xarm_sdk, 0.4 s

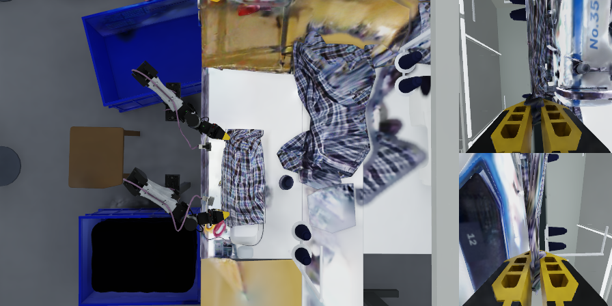R 296 -317 280, 98 19 -3, 4 -3 100, 7. L 297 39 303, 91 -42 2, 3 1 -100, 9. Camera 301 -64 2017, 0 2 -100, 100 0 0
right.set_servo_cartesian([295.8, -317.4, 280.4, 91.7, -1.9, 100.8])
right.set_gripper_position(62)
left.set_servo_cartesian([297.0, 38.5, 303.0, -88.7, 1.3, -114.8])
left.set_gripper_position(79)

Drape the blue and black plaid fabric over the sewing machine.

right.set_servo_cartesian([293.3, -319.5, 272.2, 90.1, -0.4, 99.9])
right.set_gripper_position(0)
left.set_servo_cartesian([291.6, 40.3, 270.5, -91.2, 1.6, -114.6])
left.set_gripper_position(0)
